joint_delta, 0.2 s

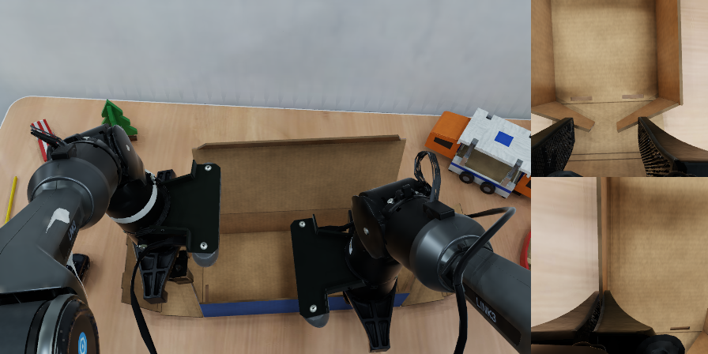R joints 19 82 -38 -1 49 -74, 201 -76 51, 4 1 -100, 99 12 4, 3. L joints 9 85 -44 -16 56 104, 233 145 67, 3 -23 -97, -99 -10 0, 53. Camera -30 23 655, 56 4 -83, 7 -100 0

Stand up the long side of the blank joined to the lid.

R500517510510484490497 L474505510491486472499
